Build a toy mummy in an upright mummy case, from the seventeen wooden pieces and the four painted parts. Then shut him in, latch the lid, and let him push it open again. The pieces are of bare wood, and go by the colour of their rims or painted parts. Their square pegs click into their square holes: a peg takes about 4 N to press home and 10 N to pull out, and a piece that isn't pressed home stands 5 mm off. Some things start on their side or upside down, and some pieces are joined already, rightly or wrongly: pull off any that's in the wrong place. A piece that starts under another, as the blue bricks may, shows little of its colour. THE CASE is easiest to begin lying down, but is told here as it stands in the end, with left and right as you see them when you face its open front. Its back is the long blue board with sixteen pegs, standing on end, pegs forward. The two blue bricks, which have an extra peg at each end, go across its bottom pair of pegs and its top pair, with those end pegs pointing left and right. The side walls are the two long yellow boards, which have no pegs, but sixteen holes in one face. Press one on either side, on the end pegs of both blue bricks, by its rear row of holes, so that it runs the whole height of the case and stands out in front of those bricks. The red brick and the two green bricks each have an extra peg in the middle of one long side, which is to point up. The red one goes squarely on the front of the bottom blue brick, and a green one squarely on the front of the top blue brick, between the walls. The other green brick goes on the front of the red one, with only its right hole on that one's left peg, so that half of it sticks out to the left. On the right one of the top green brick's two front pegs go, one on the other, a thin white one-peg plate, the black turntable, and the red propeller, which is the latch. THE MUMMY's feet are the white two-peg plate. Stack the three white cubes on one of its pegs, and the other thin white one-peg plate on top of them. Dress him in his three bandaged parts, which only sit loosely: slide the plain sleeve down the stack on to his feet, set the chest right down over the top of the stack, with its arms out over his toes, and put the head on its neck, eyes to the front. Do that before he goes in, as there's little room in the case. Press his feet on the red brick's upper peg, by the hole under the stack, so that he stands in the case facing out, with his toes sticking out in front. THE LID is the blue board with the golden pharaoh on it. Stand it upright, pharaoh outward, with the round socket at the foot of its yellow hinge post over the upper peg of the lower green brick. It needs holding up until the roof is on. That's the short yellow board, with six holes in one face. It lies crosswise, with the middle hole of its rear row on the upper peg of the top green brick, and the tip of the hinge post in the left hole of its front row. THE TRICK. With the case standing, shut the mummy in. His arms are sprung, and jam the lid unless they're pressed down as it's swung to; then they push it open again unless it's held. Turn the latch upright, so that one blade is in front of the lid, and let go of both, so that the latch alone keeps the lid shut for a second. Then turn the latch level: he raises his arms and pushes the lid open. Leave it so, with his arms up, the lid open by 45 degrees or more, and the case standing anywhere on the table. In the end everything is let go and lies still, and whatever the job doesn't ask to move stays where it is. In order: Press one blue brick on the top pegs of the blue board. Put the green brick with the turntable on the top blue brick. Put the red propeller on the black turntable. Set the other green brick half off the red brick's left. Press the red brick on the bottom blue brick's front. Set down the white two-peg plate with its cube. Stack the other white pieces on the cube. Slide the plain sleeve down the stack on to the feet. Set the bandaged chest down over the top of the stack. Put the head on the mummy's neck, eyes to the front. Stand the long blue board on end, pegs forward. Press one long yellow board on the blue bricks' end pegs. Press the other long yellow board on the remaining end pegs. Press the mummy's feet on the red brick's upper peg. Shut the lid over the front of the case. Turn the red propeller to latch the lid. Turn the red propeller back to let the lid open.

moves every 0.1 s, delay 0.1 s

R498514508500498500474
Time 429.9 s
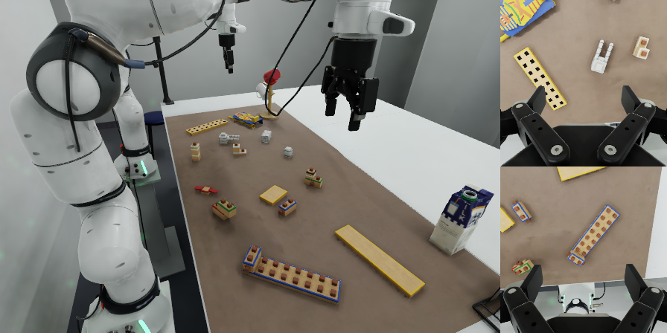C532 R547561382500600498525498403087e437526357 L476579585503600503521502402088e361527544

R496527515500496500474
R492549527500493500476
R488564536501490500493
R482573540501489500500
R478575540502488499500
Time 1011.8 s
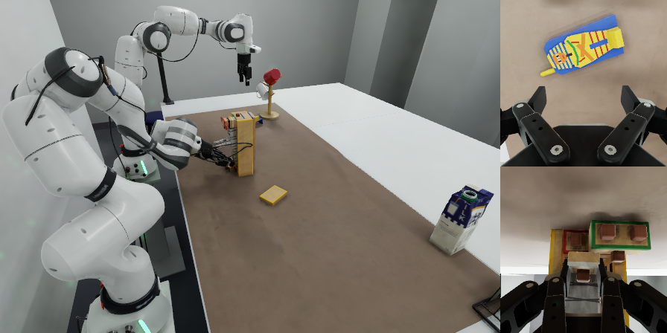C532 R481652497577558527466501594031e392546398 L493608637500600501539501408087e394537569

R496501507502507498490
R497501507501506499490
R498501507501506500490
R499501507501505500490
R500501507501504500490
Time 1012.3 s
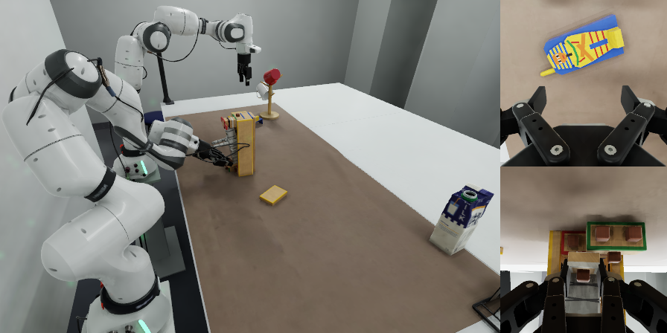C532 R479652498579556524470501595031e391547398 L493608637500600501539501408087e394537569

R501501506501503501490
R501501506500503501490
R501501505500503501490
R501502505500503501490
R501502505500503501490
R501502505500503501490
R501501504
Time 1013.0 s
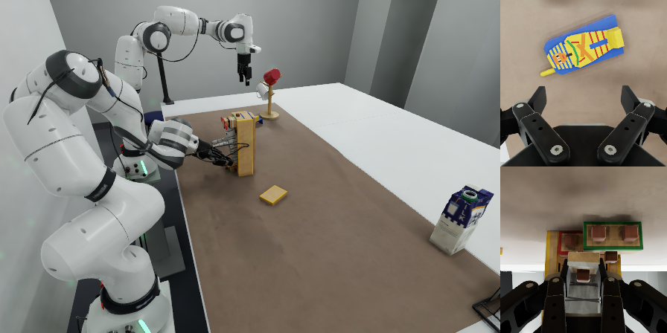C532 R479652498579556524472500596031e391547399 L493608637500600501539501408087e394537569

R500501503
hold
hold
hold
hold
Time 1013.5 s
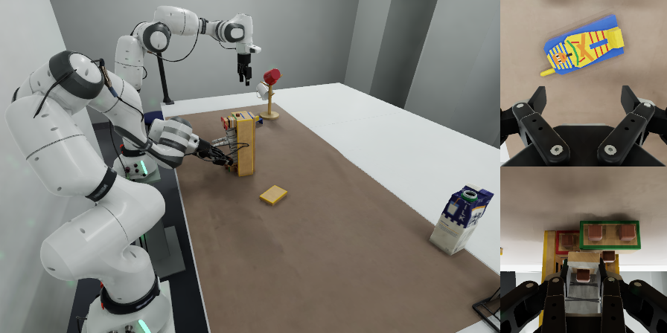C532 R479652499580556522473500596031e392547400 L493608637500600501539501408087e394537569

hold
R500501500500499501490
R501501499500498502490
R501501499500498502490
R501502499500498502490
R502502498500498502490
R502502497
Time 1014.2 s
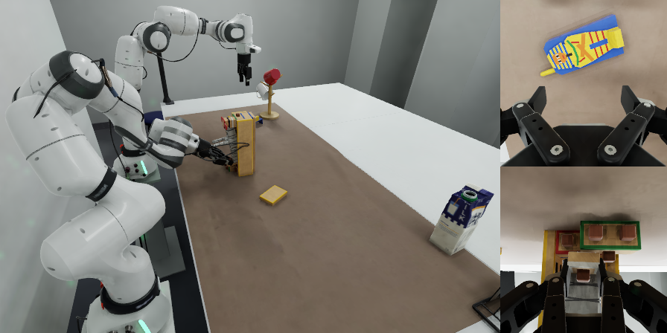C532 R479652499580556522473501596031e392547400 L493608637500600501539501408087e394537569

R502502497
R502502496
R502502495
R502502495
R502502494
R503502494
R503502493
R503502493
R503502492
R503502492
R504502492
R504502493
R504502494
R504502495
R504502495
R504502496
R504502497
R504502497
R504502497
R504502497
R504502497
R504502497
R503502497
R503502497
R503502497
R503502497
R501500498500500501490
R499498499500501501490
R499498498501502500490
R498498497
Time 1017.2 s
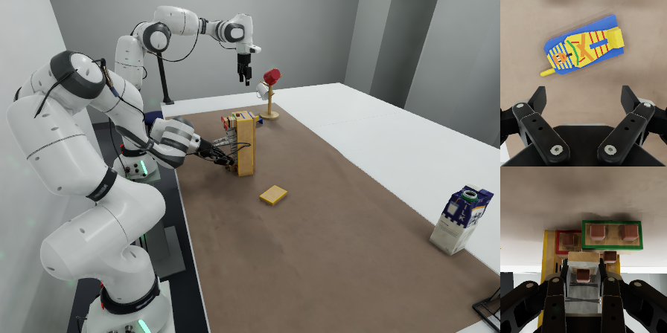C532 R480652500579557522473500596031e392547400 L493608637500600501539501408087e394537569

R498498497
R498499496501502499490
R498499496
R498500496
R498500496
R498500497
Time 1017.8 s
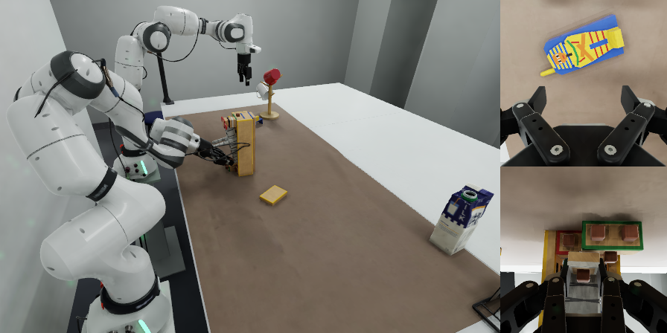C532 R480652500579557522473501596031e392547400 L493608637500600501539501408087e394537569

R499500497
R499500497
R499500497
R499500497
R499500497
R499500497
R499500498
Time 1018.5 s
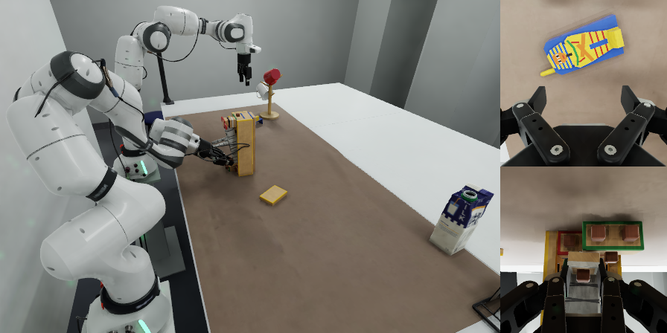C532 R480652499580556521474500597031e392548400 L493608637500600501539501408087e394537569

R499500498
R500500498
hold
R500500498
R500499498
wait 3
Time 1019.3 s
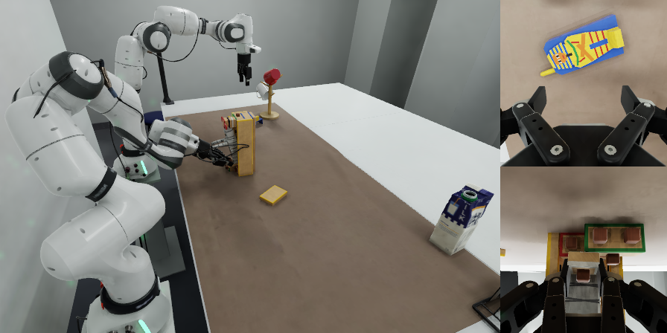C532 R479653499580556521475500597031e391548400 L493608637500600501539501408087e394537569

hold
hold
hold
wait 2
R499500501500499500514
hold
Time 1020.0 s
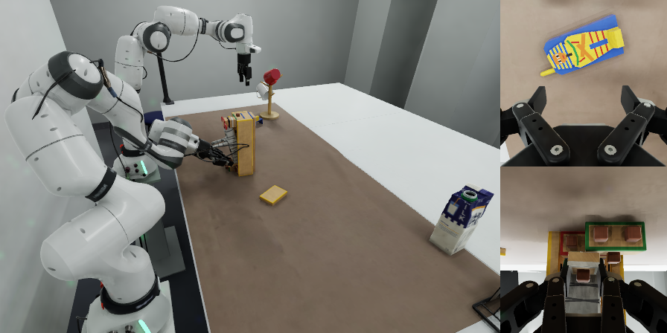C532 R480652498580556521475500597031e391548400 L493608637500600501539501408087e394537569

hold
R500500500500500500496
R500502500500500500489
R500502500500500500490
hold
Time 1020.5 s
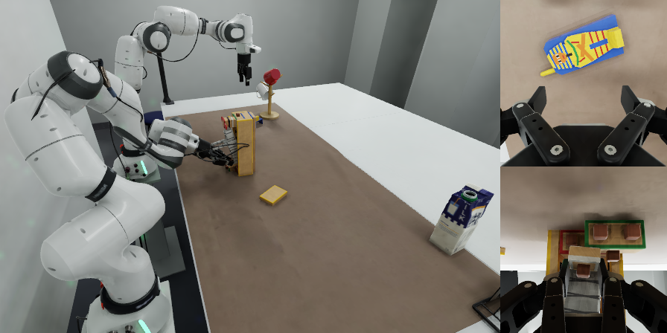C532 R480652499580556521475500597034e391548400 L493608637500600501539501408087e394537569

hold
hold
hold
hold
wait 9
R501500501500500498500
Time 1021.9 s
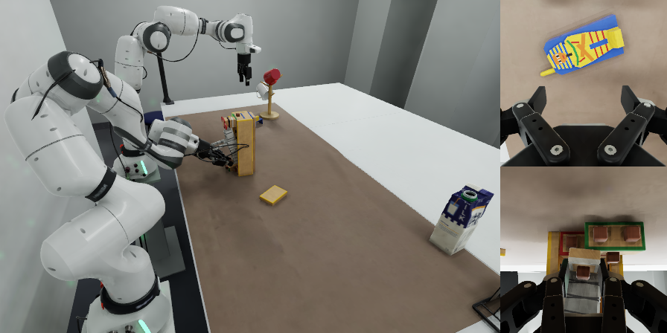C532 R479652499580556521475500597034e391548400 L493608637500600501539501408087e394537569

R501500501500500497500
R501500501501500496500
R501499501501500495500
R500498501501500494500
R500497502502500493500
R499496502502500492500
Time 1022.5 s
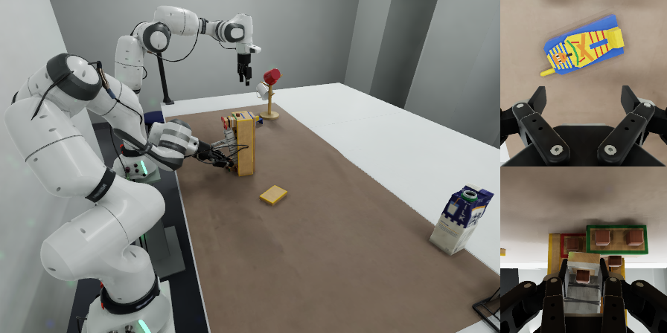C532 R480654498582553522475500597034e388550401 L493608637500600501539501408087e394537569

R500495502502500491500
R500493502502499491500
R500492502502499491500
R500492502502500491500
R500492502502500492500
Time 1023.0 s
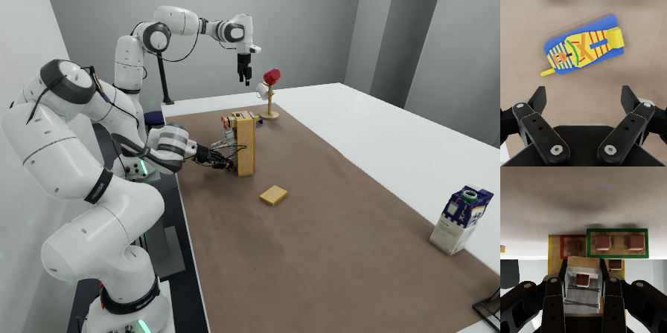C532 R480654498586546523474500597034e384554402 L493608637500600501539501408087e394537569

R500492502502500492500
R500492502502500493500
R500492502502500494500
R500493502501500495500
R500493502501500496500
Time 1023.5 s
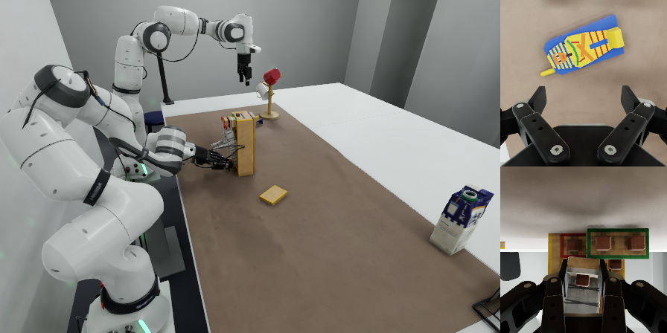C532 R480654498588542523475500597034e380557402 L493608637500600501539501408087e394537569

R500493502501500496500
R500493502501500497500
R500493502
R500494502
R499496502
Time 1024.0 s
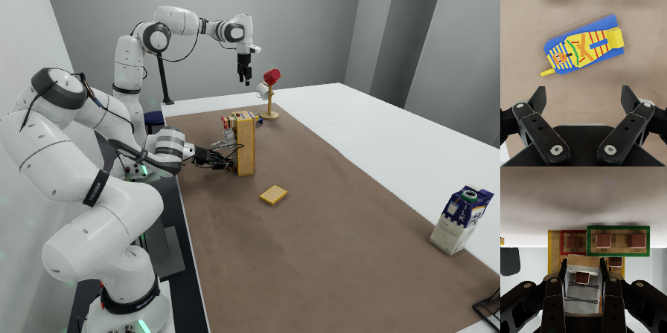C532 R480653498589539524474500597034e378559402 L493608637500600501539501408087e394537569

R499498501
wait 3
R500502500
R500503500
R500503500
R500503500
R500503500
R500503500
R500503500
R500503500
R500503500
R500503500
R500503500
R500503500
R500503501
R500503501
R500502501
hold
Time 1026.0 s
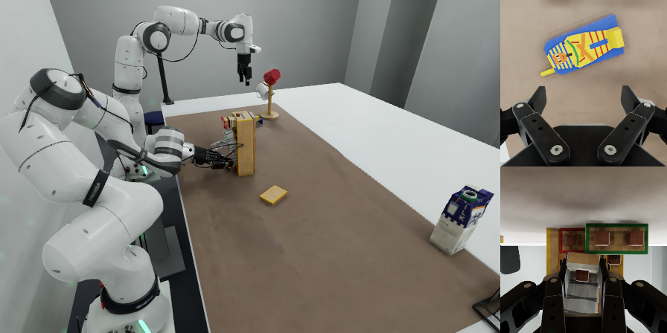C532 R480653499589538524474500597034e378559402 L493608637500600501539501408087e394537569

hold
hold
R500500501500500500466
R500500501500499500466
R500500501499499500467
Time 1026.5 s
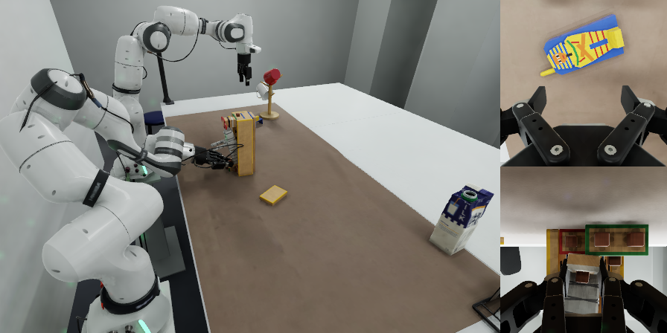C532 R480653499589539523475499597032e378559402 L493608637500600501539501408087e394537569

R500500500499499500468
R500500500499499500468
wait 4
R500500502
R499499503
R499499503
R499499503
R499499503
R499499503
R499499503
R499499502
R499499502
R499499502
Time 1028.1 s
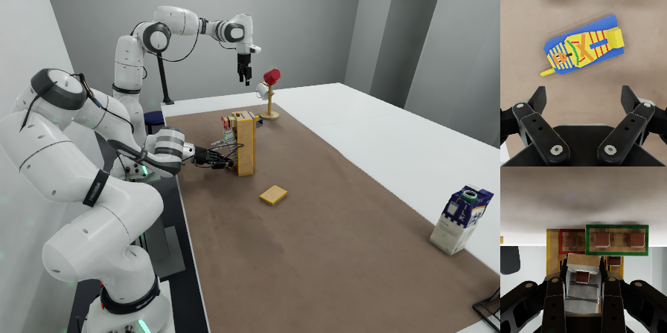C532 R480653499589539524474500597032e378559402 L493608637500600501539501408087e394537569

R499499501500499502490
R499498500500499503490
R499498500499499505490
R499498499499500506490
R499499497499500507490
R498499496499501508490
R498499496499501507490
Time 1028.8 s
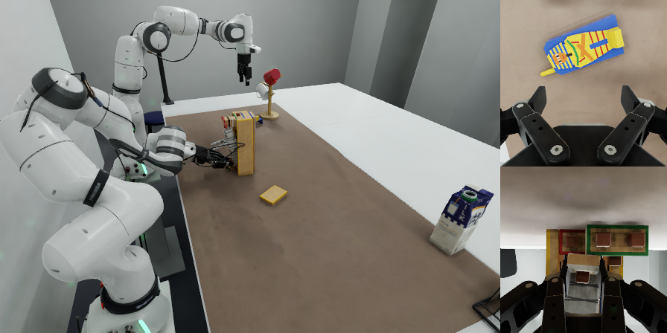C532 R480653500587542525472500596032e379558402 L493608637500600501539501408087e394537569

R498499496499501507490
R497499496499502506490
R497499496499502505490
R497499496499502504490
R496499497500502504490
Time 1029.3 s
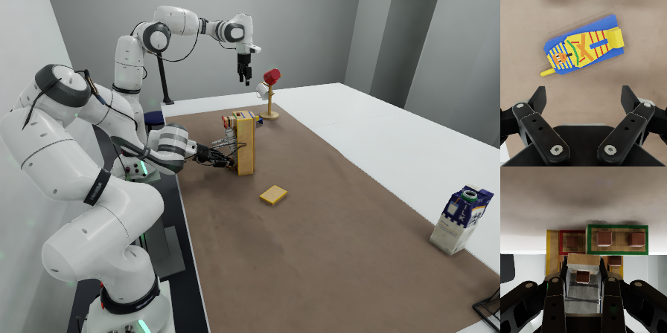C532 R480653500586545525472500596032e381557402 L493608637500600501539501408087e394537569

R496500497500502503490
R496500498500502503490
R496500499500502503490
R496500499500502503490
R497500498500502503490
R497499497500502503490
R498499496500502503490
R498500495500502503490
R499499494500502503490
R499499493500502503490
R500499493500502503490
R500499492500502503490
R500499493499502504490
R501499494499502504490
R501499495499502504490
R501499496499502504490
R501499496500502504490
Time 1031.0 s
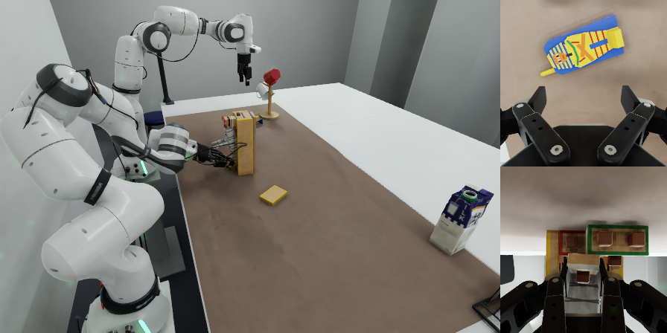C532 R481653501585546525472501596032e382556403 L493608637500600501539501408087e394537569

R500499496500502504490
R500499495500502504490
R499499495500502504490
R499499495499502504490
R499499495499502504490
R499499495499502503490
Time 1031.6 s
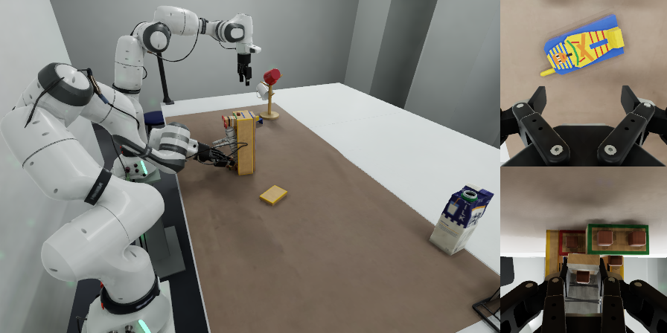C532 R481653501585547525472500596031e383555403 L493608637500600501539501408087e394537569

R499500495500502502490
R499500495
R499500495
R499500495
R500500496
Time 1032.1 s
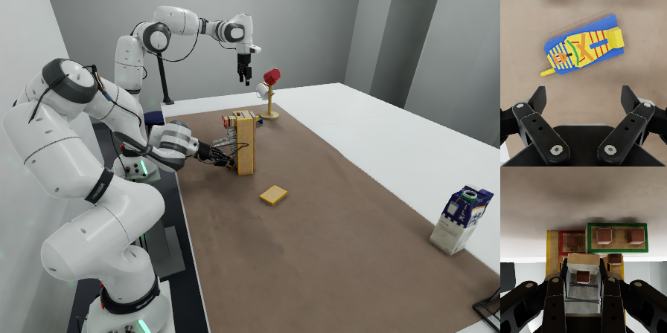C532 R480653501583550524473499596031e386553402 L493608637500600501539501408087e394537569

R501500496
R501500496
R501500496
R501501496
R500501498
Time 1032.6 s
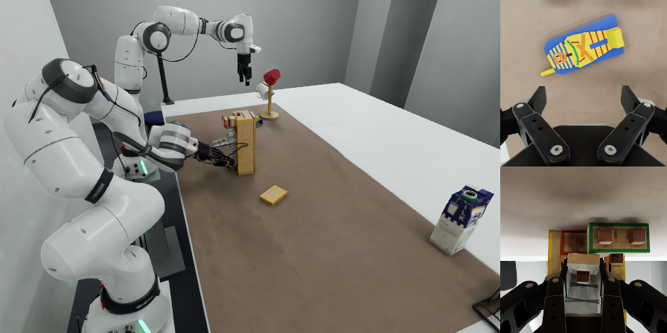C532 R481653500584549523473500596031e386553402 L493608637500600501539501408087e394537569

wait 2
R500499500
R500497501
R500496502501501498490
R500496504501502498490
R500496505501503497490
R500497506501503496490
R500497509501502496490
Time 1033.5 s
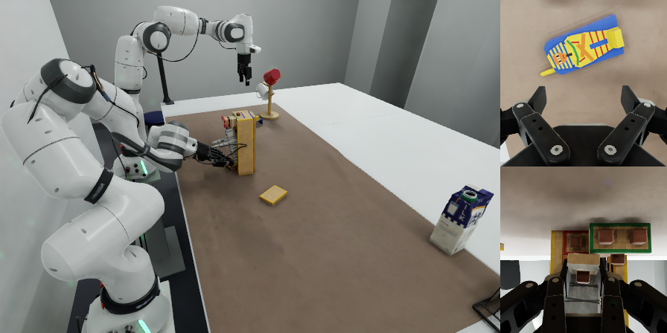C532 R480653499585548521476500597031e385553401 L493608637500600501539501408087e394537569

R501497511501502496490
R501497513501501496490
R502497514501500496490
R502498514501500496490
R502498514501500496490
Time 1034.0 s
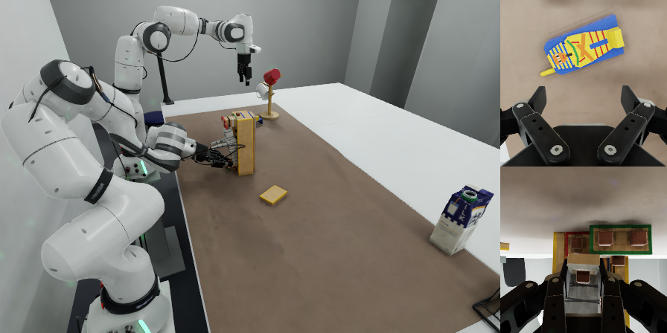C532 R479653498586547519478500598031e384554402 L493608637500600501539501408087e394537569

R502498514501499497490
R502498514501499497490
R502498514502499498490
R502498514502499498490
R502498513
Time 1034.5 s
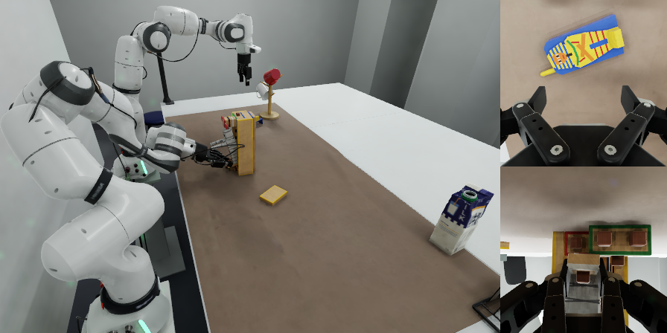C532 R479653499587546519478501598031e384554402 L493608637500600501539501408087e394537569

R503499511
R503500507
R502500504
R501500502
hold
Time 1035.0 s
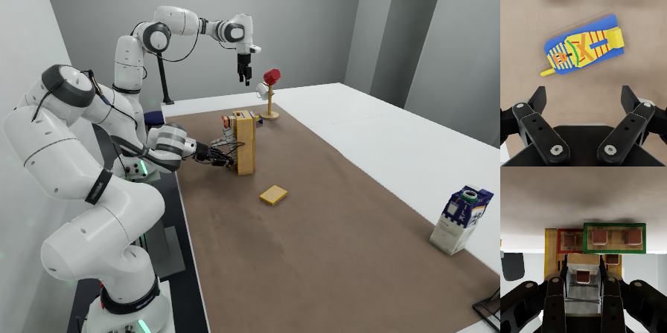C532 R480653502588544520478500598031e383557404 L493608637500600501539501408087e394537569

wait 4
R500499499
R500498499499500502490
R500498499499500503490
R500497499498500505490
R500497498498500506490
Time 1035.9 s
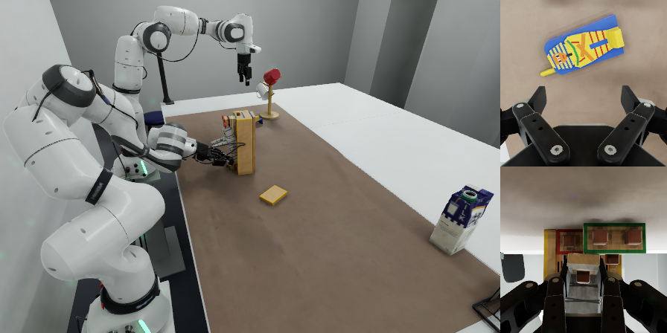C532 R480653502587544520478499598031e384556404 L493608637500600501539501408087e394537569

R500497498497500508490
R500497497497501508490
R499497497496501508490
R497497497496501508490
R495498497496500508490
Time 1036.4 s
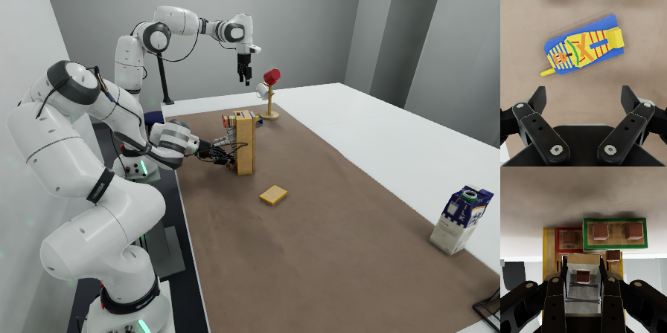C532 R482652503585550519479497598031e387554404 L493608637500600501539501408087e394537569

R495498497496500508490
R495498497495500508490
R495498497495500508490
R495498498496499507490
R495497497496499506490
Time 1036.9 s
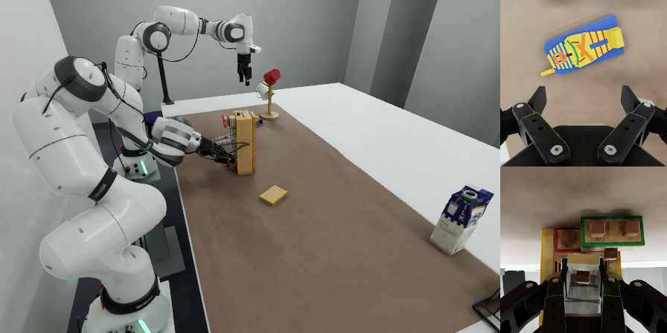C532 R482652503581556518480497598031e392550403 L493608637500600501539501408087e394537569

R495498497496499506490
R494499497496499505490
R494499497496499505490
R494499497496500504490
R494499496497500503490
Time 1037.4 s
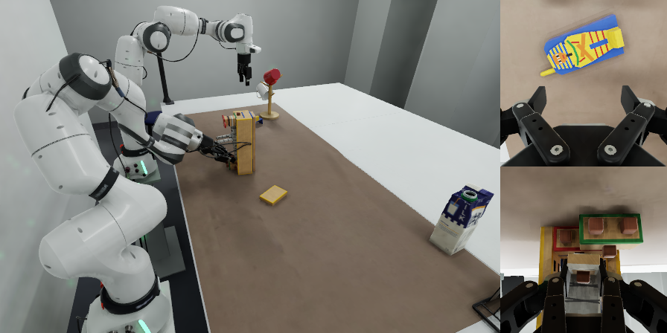C532 R481651504579559518480498598031e394548403 L493608637500600501539501408087e394537569

R496498496497500502490
R497498496
R499500496
R500501497
R501502498
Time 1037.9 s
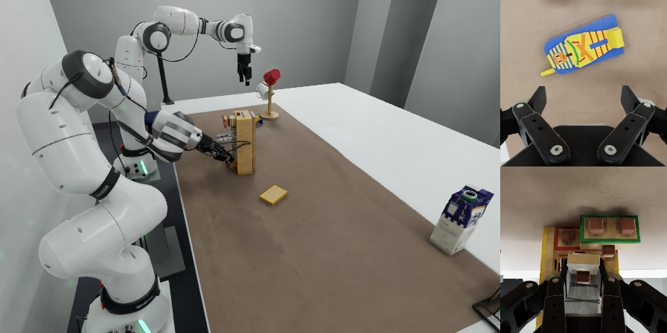C532 R480651503578561517479500598031e396546402 L493608637500600501539501408087e394537569

R501502498
R500502498
R500502499
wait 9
R501501501
R501502501501501499490
R501502501
R502502502
R502502502
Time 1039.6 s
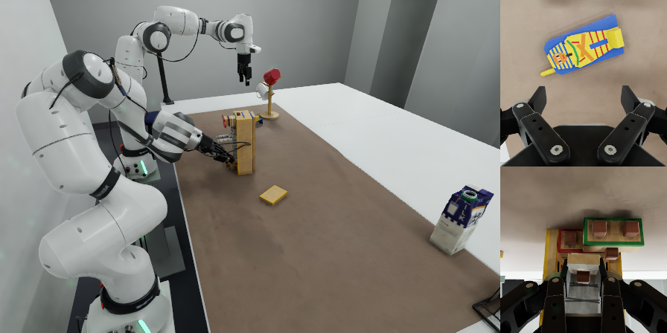C532 R480651502578561516480500598031e396546402 L493608637500600501539501408087e394537569

R502501502
R502501503501501500490
R502501503
R502501503
R503501503500501501490
R502501503
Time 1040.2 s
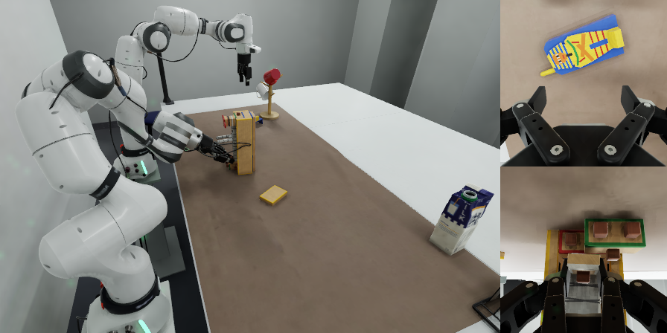C532 R481652502578561515481500598031e396547402 L493608637500600501539501408087e394537569

R502502503
R501502503499500502490
R500502503
R499501503
R498498502
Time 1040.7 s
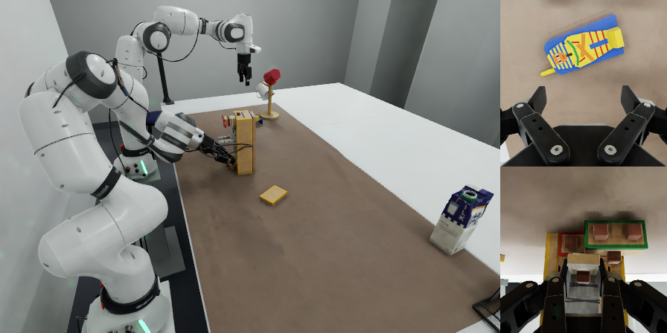C532 R482653502577563514482500598031e397547403 L493608637500600501539501408087e394537569

R498497502
R498497502
R498497502
R498497502
R498497502
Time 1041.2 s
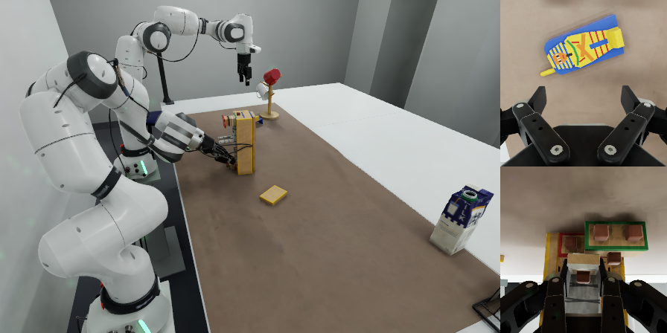C532 R482653503577563514482500598031e398547403 L493608637500600501539501408087e394537569

R498498501
R499498500
R499498500
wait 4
R499501499500500502490
R500503499
R499506498500500504490
R499509497499500505490
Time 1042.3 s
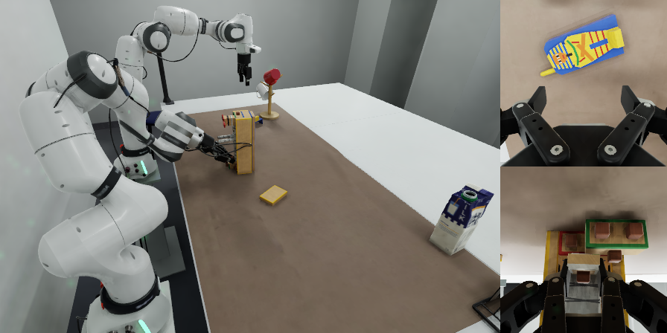C532 R481652503576563514481500598031e398547403 L493608637500600501539501408087e394537569

R499511496499500506490
R498513495499500506490
R498514495500499506490
R498515494501498505490
R498515494500498506490
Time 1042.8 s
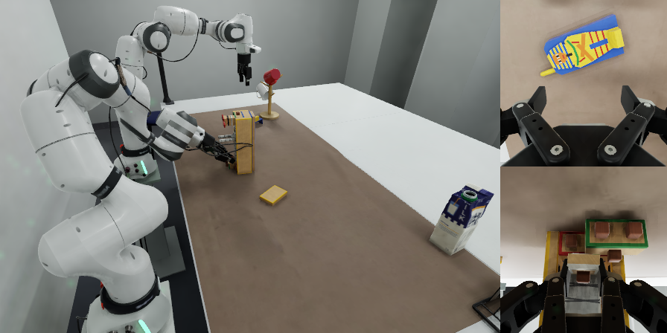C532 R481652504574565514481500598031e399546403 L493608637500600501539501408087e394537569

R498514494498499507490
R498514495497501504490
R498514495497503502490
R498514495499503500490
R498513495500503499490
